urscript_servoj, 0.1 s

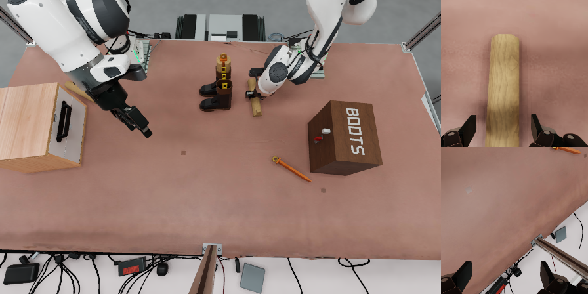R joints -12 2 39 -111 8 141 -127, 610 -210 398, 38 32 -87, 44 76 47, 88. L joints -22 14 -22 -147 -19 147 145, 237 216 34, -34 -5 -94, -12 99 -1, 71. Camera 836 32 936, -32 -1 -95, -2 100 0
servoj([-0.2110, 0.0319, 0.6747, -1.9423, 0.1328, 2.4638, -2.2103]) # right
rq_move(3) # right
servoj([-0.3903, 0.2446, -0.3907, -2.5625, -0.3377, 2.5577, 2.5317]) # left
rq_move(50) # left

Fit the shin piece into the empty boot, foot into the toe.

rq_move(0) # right
servoj([-0.4032, 0.2936, -0.3905, -2.5567, -0.3288, 2.5961, 2.5232]) # left
rq_move(52) # left
